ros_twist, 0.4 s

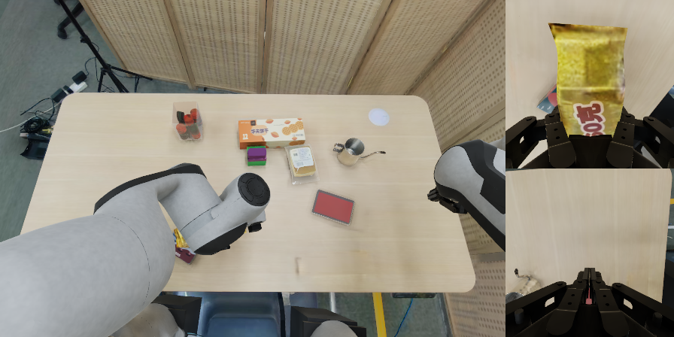R 389 -449 224, -1 0 -100, -100 1 1, 1. L 275 110 87, -11 34 -93, -95 -31 0, 52. Camera 161 -7 872, 37 2 -93, 9 -100 1

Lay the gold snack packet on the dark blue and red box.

right_twist: {linear: {x: 0.000, y: 0.000, z: 0.000}, angular: {x: 0.00, y: 0.00, z: 0.00}}
right_gripper: {position: 0.000}
left_twist: {linear: {x: 0.007, y: 0.088, z: -0.042}, angular: {x: -0.01, y: 0.00, z: 0.03}}
left_gripper: {position: 0.051}
